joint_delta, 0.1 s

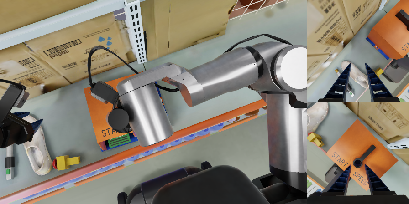R joints -109 -42 70 -107 -94 82 -38, 327 45 148, 19 17 -97, 68 -74 0, 42. L joints -102 103 -88 -105 -60 -64 -66, 394 303 166, 30 -30 -91, -72 -70 0, 40. Camera 205 11 846, 18 -6 -98, -33 -94 0

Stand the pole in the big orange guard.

R500500500500500500500499 L503499498506500499534499
